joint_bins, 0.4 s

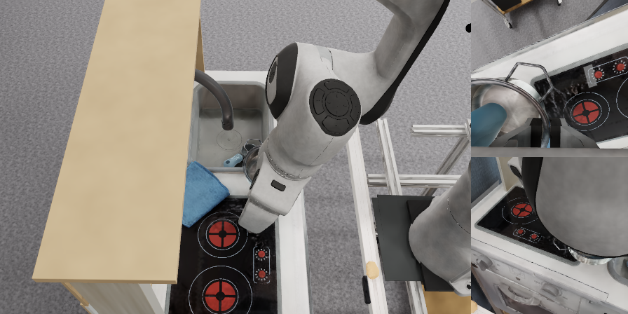R joints -49 9 25 -156 -117 175 -22, 339 -69 85, 27 -14 -95, 38 93 -2, 7. Camera 379 326 783, 1 -55 -84, -100 -2 0

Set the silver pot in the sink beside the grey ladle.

102 140 121 148 80 147 118 0
